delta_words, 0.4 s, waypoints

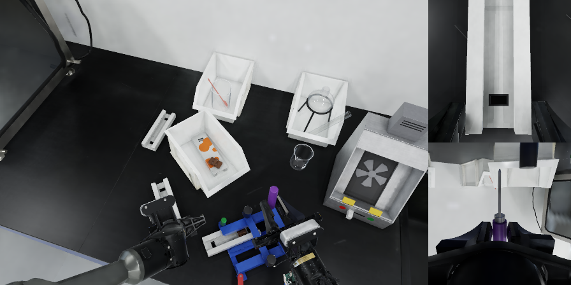R 137 631 233, -37 7 92, -93 0 -38, 18. L -102 752 216, -11 89 45, 93 -7 36, 47. Camera 790, 0 84 54, 100 -1 0

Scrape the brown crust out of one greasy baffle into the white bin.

R left 1 tipright 1 close 18 L left 10 down 21 away 1 cw 1 tipleft 4 close 44
